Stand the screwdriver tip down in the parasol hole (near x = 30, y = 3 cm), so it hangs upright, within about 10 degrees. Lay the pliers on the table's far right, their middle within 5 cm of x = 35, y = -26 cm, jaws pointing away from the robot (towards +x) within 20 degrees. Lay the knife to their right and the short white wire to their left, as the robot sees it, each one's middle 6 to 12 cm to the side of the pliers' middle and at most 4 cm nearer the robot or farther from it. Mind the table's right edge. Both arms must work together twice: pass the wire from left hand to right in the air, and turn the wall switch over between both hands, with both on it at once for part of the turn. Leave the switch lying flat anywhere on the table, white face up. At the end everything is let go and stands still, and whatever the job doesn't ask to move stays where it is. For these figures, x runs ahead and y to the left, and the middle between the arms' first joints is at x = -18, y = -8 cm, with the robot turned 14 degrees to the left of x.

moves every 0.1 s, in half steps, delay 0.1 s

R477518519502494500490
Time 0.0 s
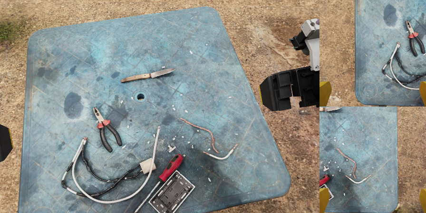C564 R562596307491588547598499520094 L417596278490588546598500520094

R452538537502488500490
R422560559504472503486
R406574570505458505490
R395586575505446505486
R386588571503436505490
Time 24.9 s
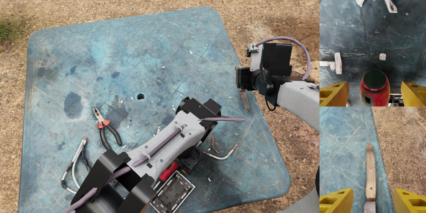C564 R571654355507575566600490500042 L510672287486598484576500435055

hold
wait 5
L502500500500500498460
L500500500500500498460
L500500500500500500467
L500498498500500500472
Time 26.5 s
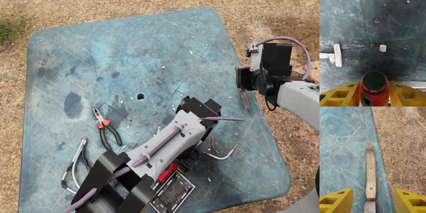C564 R571654355507575566600490500042 L509667285484597482576500435029

L509350522525506470490
L507332530535512455490
L501318533543516444490
L485320528542518442490
L478330527537520443490
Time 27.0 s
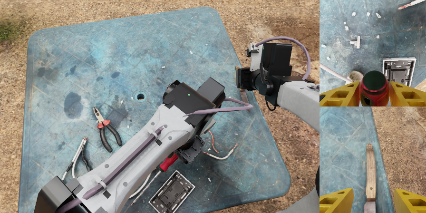C564 R571654355507575566600490500042 L510640291509599505571497429029

L478338527535524443490
L470358548535526443490
L459372566538528441490
L447412591538530441490
L442442600540532441490
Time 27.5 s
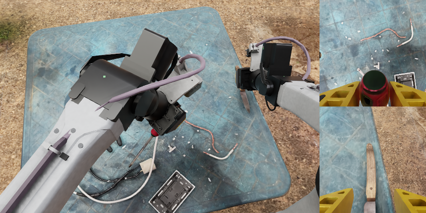C564 R571654355507575566600490500042 L502615309545584530562495422029

L444464598538536441490
L449472595538538441490
L460482589533538443490
L465496580527538448490
L473504558522536451490
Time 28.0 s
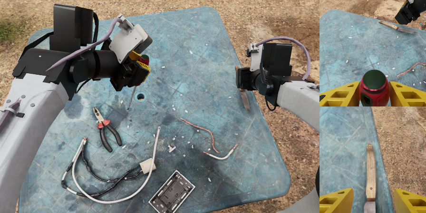C564 R571654355507575566600490500042 L487614338575551543549501413029

L478498551526532453490
L490496525523528459490
L498514498514526464490
L505530481500520474490
L504536476489514482490
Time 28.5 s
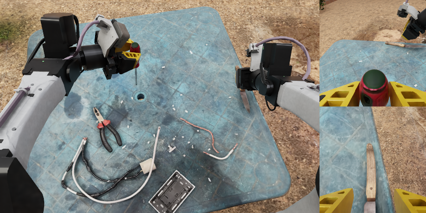C564 R571654355507575566600490501042 L485617347587529541540510409029

L499520480488510488490
L496500485494508489490
L496492489495506491490
L494494489495504491490
L494496489495504493490
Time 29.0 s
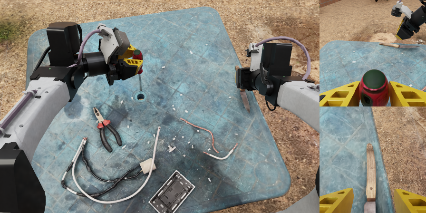C564 R571654355507575566600490501042 L486620346588527538538507408029

L494496489493504493490
L493492491495504495490
L497494493497502495490
L501492496
L500494498
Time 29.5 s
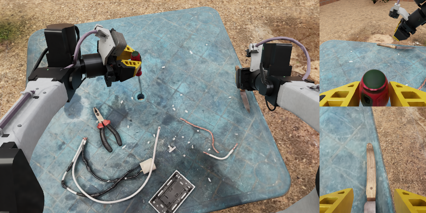C564 R571654354507575566600490501042 L485620344590525536536502407029

L500496498
L500494500
L500496500
L500496500
L500496500
L500494500
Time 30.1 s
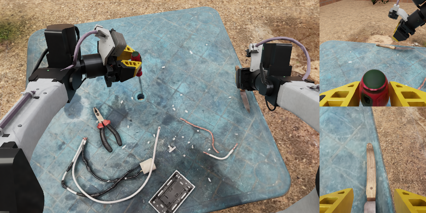C564 R571654354507575566600490501042 L485621344590525536536502407029

L500494500
L500494500
L500494500
L500494500
L500494500
L500494500
L500496500
L500496500
L500496500
R492500489500500500506 L495500505498496502490
R483500477500500500506 L493506509495492505490
R472500461494506501509 L494516511493492505490
R461498453491510505506 L494524513493494503490
R452500442485516508509 L496530512494496501490
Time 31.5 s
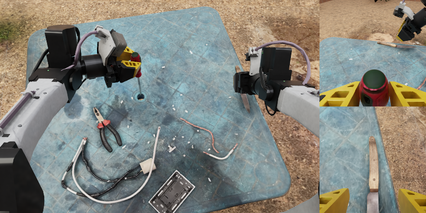C564 R567654349506577564600492501053 L484622345589528537539501408029

R456502434480522511506 L498540512492498501490
R456502432478528511509 L498552512492498501490
R456500434478530511506 L498562514489500502490
R456498434478530511509 L500576514486500502490
R457496439480532511507 L500586514486500502490
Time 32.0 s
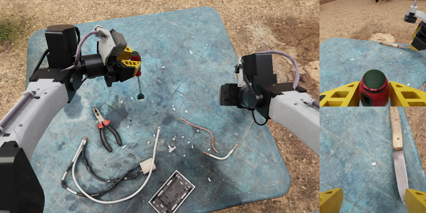C564 R555656330506590544599499489069 L484625346588528537539500408029

R456490444484532512509 L498586512491502503490
R454486448484532512506 L499588506
R454484448484532512509 L498602502498502502490
R451482452486532512506 L498618498498504500490
R446476457488532512509 L497626495496504499490
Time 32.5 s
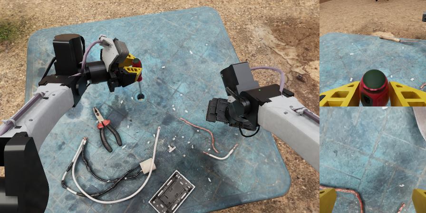C564 R547657315506596527597501475082 L484634346589527538538503408029

R444476457488530514506 L497626493496504499490
R440478456487530516509 L497608493
R438480454485530518506 L497594493496504501490
R435480451483530518500 L495576493492502501490
R433480449483530518500 L495568493486502502490
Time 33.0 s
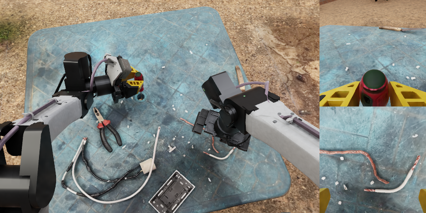C564 R537656300502600509591502459093 L484647346589526537538503408029

R433480447483530518500 L495566493484502501490
R434480445481530517500 L497568493486502500490
R434482445481530517500 L496566497490502500490
R432484443479530517500 L497564495490502500490
R433486439477530517500 L497564495490502500490
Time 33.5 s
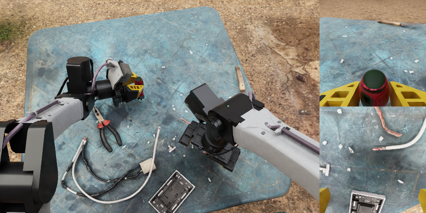C564 R527655288495600497584503446093 L484652345589528536538499407029

R436490433475530516500 L497564493490502500490
R441498436475528516500 L497566493488502500490
R449508435474526512500 L497568493488502500490
R466524444477520506500 L497570491488502500490
R474532461483514503500 L497572491488502500490
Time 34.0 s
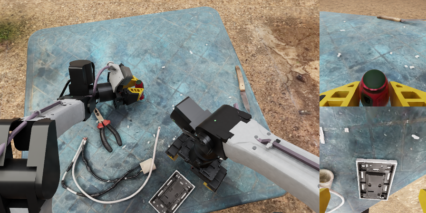C564 R516656277483597485575503434093 L484656345589529536538497408029

R486524475490510500500 L500578488484502499490
R495516483492506497500 L500584486482502499490
R498510488493502495500 L502574490490504500490
R499508492495500495500 L503568492498504500490
R499508492 L503566492
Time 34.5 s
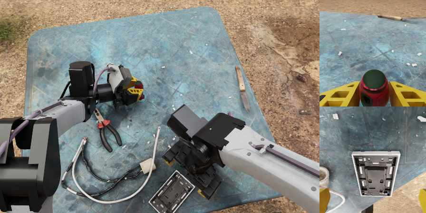C564 R515657275481597483573502431093 L483658346589528536538499407029

R499508492 L502560490492502501490
R499508494 L502548490492502501490
R501506496 L501544492494502501490
L501544492492502501490
L502544490492502501490
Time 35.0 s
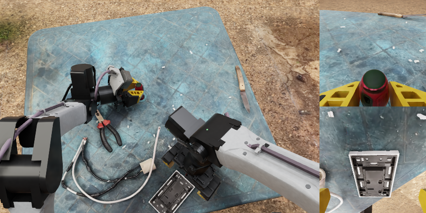C564 R514659274483597482573500431093 L483661345589528536538499407029

L501538492494502501490
L501530492494502499490
L501524494494502499490
L501516494494502499490
L501512494494502499490
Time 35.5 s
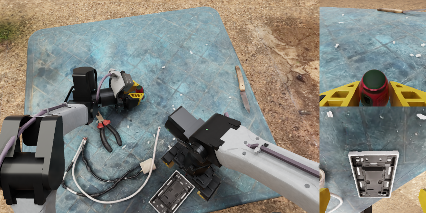C564 R515659274483597482573500431093 L483664345589529535537499407029

L501510496
L501508494
L501506494
L501506494
L501506494
L501504494
L501504494
L501504494
L501504494
L501504496
L501504496
L501504496
L501504496496500497526
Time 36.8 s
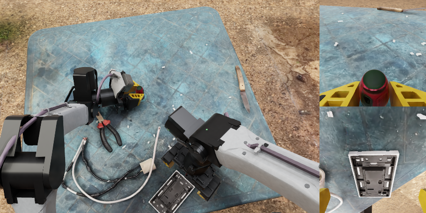C564 R514659274483597482573500431093 L483665345589529535537499407031

L501504494496500497526
L501504496496500497521
L500492502
L499482506
L499482506
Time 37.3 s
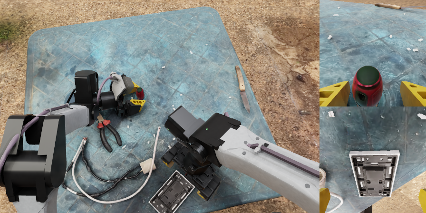C564 R514658274483597482573500431093 L484668343590530533536494407053

R498526500 L484458501506500501500
R494552497 L470434497508500501500
R497568491 L453402493512500502500
R512574476493502495500 L446370494522500501500
R516562476493502495500 L460374496522502501500
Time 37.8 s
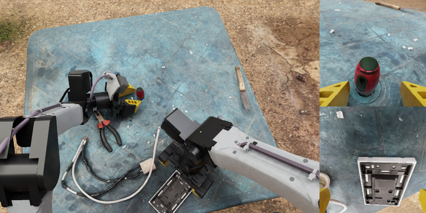C564 R511666275481597484573503432093 L477661341589531533538488408053

R516550478495502495500 L479398495518504503500
R516534478495502495500 L494436497516504502500
R517524480495502495500 L499452506518504503500
R517518482495502495500 L498454510518504503500
R517516484495502495500 L498454510518502503500
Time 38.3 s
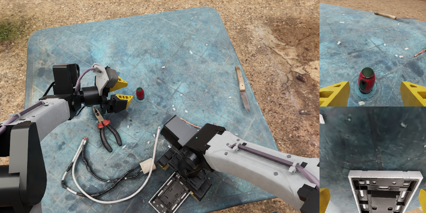C564 R511670275481597483573503432093 L475654339589531532537488408053

R515516484495502495500 L498452512520502503500
R515516484495502495500 L498452514520502503500
R512514488 L498456512518502503500
R507508491 L498466510512502502500
R503504496 L499482506506500501500
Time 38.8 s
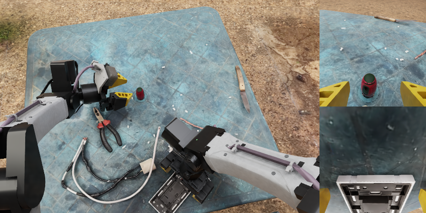C564 R513672273483597481573500431093 L475648341589530534536496407053

L500496502
L498504500
L498504500
L500504500
L500504500
L500504500
L500504500
L500504500
L500504500
L500504500
L500504500
L500504500
L500504500
L500504500
L500504500
L500504500
R500500500500500500460 L500504500
R500500500500500500460 L500504500
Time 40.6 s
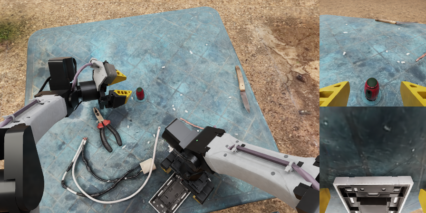C564 R513672273483597481573500431072 L475648341589529534537496407053

R500500500500500500460 L500504498
R500500500500500500460 L500504500
R500500500500500500460 L500504500
R500500500500500500460 L500504498
R497466504505496505490 L501476492490496498506
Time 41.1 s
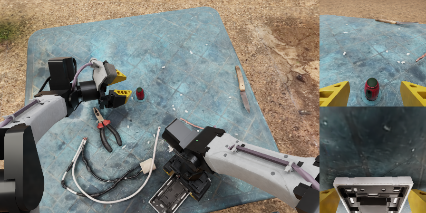C564 R513672273483597481573500431071 L475648341589529534537496407053

R493432507511494508490 L502450484482494497506
R484406514526472516490 L503422480461484492508
R467392527543452525490 L505402483445476489505
R460394536552436527490 L506398485429468487508
R464400535553430521490 L505400493425464486506
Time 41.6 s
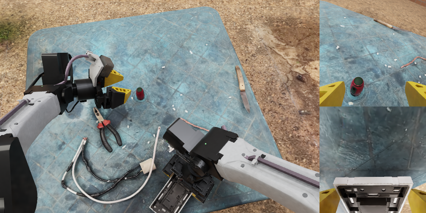C564 R512660271478597489583512445071 L474638336587537533546465418067

R466402535554428519490 L507402491423464486508
R464402537554426519490 L513402484423464486505
R462398536556424519490 L514408474423464486508
R460396536556424519490 L516412464423464486506
R462390535557424521490 L520426452423464486508
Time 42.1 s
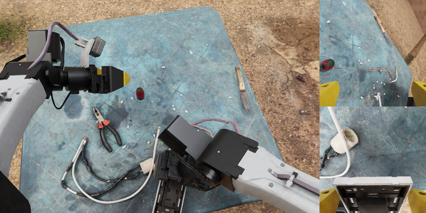C564 R506646275470595503595531492071 L474623330583548529556425464079

R462386533559424522490 L521438443423462486505
R463384531559422522490 L522454435421462486508
R461382528559422524490 L523464429419462485506
R459380526559422524490 L522478425417464485507
R459378526559422525490 L523492419413464484500
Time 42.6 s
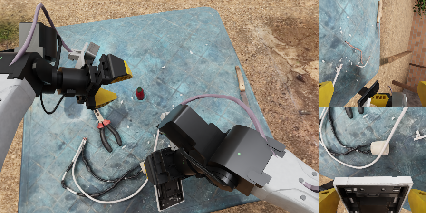C564 R500631279456589513583535544071 L477614317581554521550416521092

R458374524558420527490 L523504417409464484500
R460372522558420529490 L524506415409464486500
R460372520558420529490 L526506415409464484500
R461374518558420529490 L526504413409464484500
R461380516556420527490 L526510413408462481500
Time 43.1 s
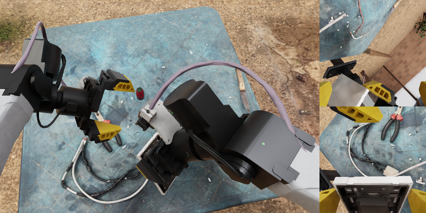C564 R492613283437577513547524585071 L480615301582556510532440573094

R463386514554420527490 L528514413408462479500
R466392511547432524490 L537518421406464479500
R470394507541444523490 L546520428406464479500
R479416503529464519490 L558512451426472482500
R491440503520478515490 L564504464444480485500
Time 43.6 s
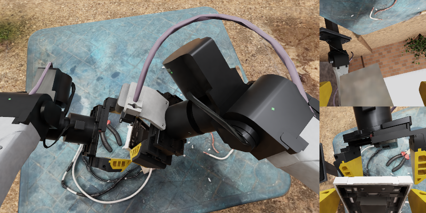C564 R486599285427568503510506599071 L486621288586551501508484598094

R500458500513488510490 L548496475461488490500
R502462502509492509490 L526496478471492491500
R501460504509496509490 L511498483481496495500
R501460506509498509490 L508498485489500494500
R500468502507498509490 L508498485493502495500
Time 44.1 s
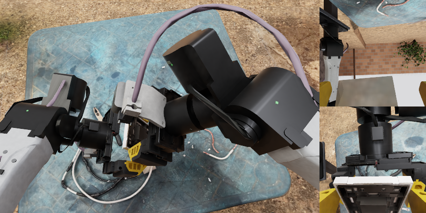C564 R485597286425566503505502600071 L491620286587549500501497600094

R502480500503498505490 L508498485493502495500
R502488498 L508498487495502495500
R502490500 L505498493
L503498496
hold
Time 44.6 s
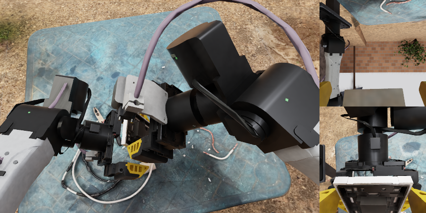C564 R485594286424565503504501600071 L492620285588547498502500600094

hold
hold
L512474502499502484500
L522446501497504467500
L526436502496504461500
L526434504496504461500
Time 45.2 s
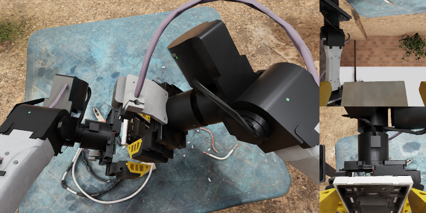C564 R485594286424565503504501600071 L495615285593536497503499600094

L512462498496502477500
L501490492493500495500
L497504495
L498504500
L497504504502500502460
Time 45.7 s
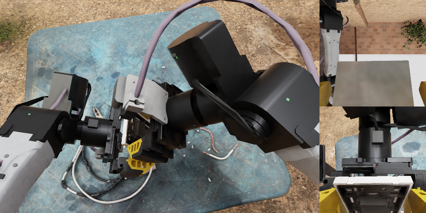C564 R485594286424565503504501600071 L496611285596528496504501600094

L497504504502500502460
L497504504502500502460
L497504506504500503460
L499502506504500503460
L499502506504500503460
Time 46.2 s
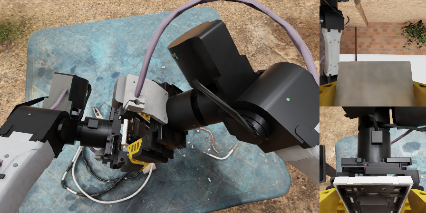C564 R485594286424565502504501600071 L496611284596528496504502600071

L499502506
L499502506
L499502508
L499502508
L499502508
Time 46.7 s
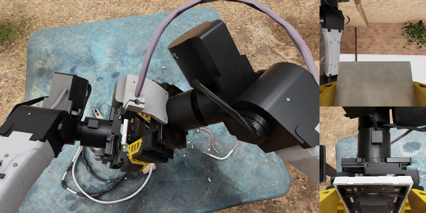C564 R485594286424565503505501600071 L496611285596529495504502600071

L499504506
L497504504
L498504502
L500504502
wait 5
R503498496505502509490 L496504501505502509490
R505496497509504518490 L493506503509504518490
R511498492513508530490 L491508505518508529490
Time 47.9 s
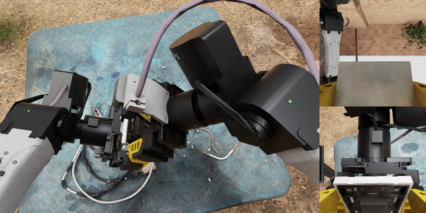C564 R486593286421561506505497600071 L495611286594533496505498600071

R514500490514512537490 L489512504518510537490
R518502489514514541490 L489512502518512541490
R520502487514514543490 L492512501517514543490
R522506487511514544490 L491512503517514543490
R522508487511514544490 L489512502517512545490
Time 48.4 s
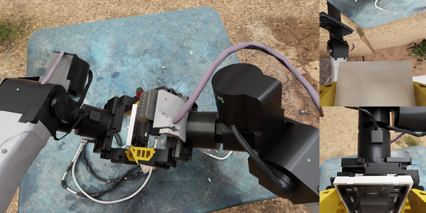C564 R488592285408532522517483597071 L492611287579561497516483597071

R520510487512512542490 L489512502517512545490
R518512487512512542490 L488512502517512545490
R516514486512512542490 L488512502515512545490
R516516488510514542490 L486512502515512547490
R514516490507512535490 L486512502514510541490
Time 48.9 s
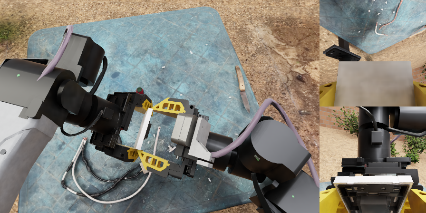C564 R492592283406495532533475591071 L490610289557582503532475591071

R509518491504510529490 L488512500510508536490
R505516495497506518524 L490514498504504525490
R500514498494502509524 L490514496498500514490
R498516500491500503519 L492514497496498510490
R493532503486500498500 L501504494494496501490
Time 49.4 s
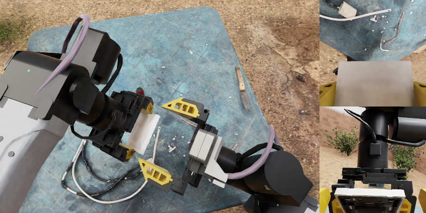C564 R494589282409478534540472587093 L488612290542591506541475588071

R493534503484500498500 L506498491494496497490
R493536505484500498500 L508498489493496495490
R525540496486502496500 L507496491495496495490
R557538487490502496500 L509496491495496495490
R601524490494502497500 L490510498500500502490
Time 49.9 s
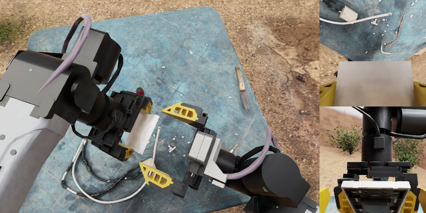C564 R500594281409483538541477588093 L488612290542591506540476588071

R624510497 L469522505505504509490
R614514506474500486500 L439542513511510520490
R594522505446498473500 L418550521518514529490
R585494499439500474500 L392556528527518537490
R587452500455506477500 L380558530532522541490
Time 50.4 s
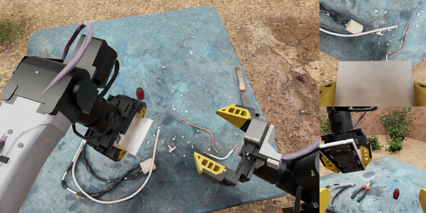C564 R525603287416510553553503584093 L480621292533594507546477586071

R586452508464510474500 L366562529535526548490
R589460524470514469500 L357568532534528554490
R595462537479520464500 L351572531533528560490
R602468547482526459500 L348574529531530562490
R610484548479534454500 L346572524528530563490
